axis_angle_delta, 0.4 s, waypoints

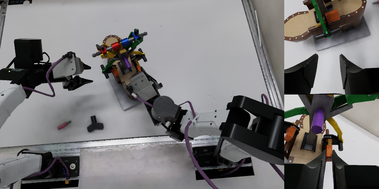R 287 -36 154, 93 35 4, 31 -87 38, 11. L 290 139 147, 21 -87 -45, -97 -13 -21, 44. Camera -30 -28 804, 33 -1 -94, -7 -100 -1

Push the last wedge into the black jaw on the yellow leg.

right position: -0.2 -0.2 -0.7; rotation: -0.90 0.44 -0.02 1.2; gripper: 0.0
left position: 0.0 0.0 0.0; gripper: 4.4
